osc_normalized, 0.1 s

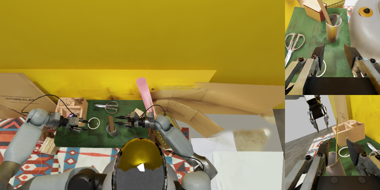R 349 185 200, 2 100 -8, 95 -4 -31, 35. L 295 348 188, 7 -74 -67, -100 -9 0, 40. Camera 53 3 1261, 42 2 -91, 8 -100 1

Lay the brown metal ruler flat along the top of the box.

[0.002, 0.044, -0.006, 0.000, 0.000, 0.000, 0.49, 0.000, 0.000, 0.000, 0.000, 0.000, 0.000, 0.13]
